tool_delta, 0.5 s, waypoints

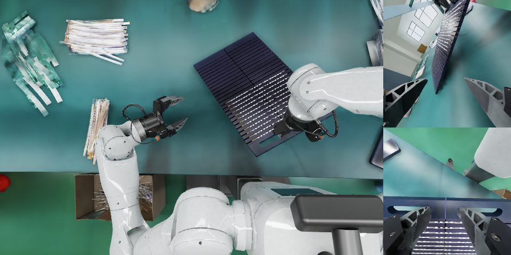R 266 728 73, 14 96 -24, -88 1 -48, 53. L -81 780 147, 79 41 46, 4 71 -70, 79. Camera 912, -6 99 11, 100 6 0

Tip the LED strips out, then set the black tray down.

R496502492499501500459 L499502507498502506500
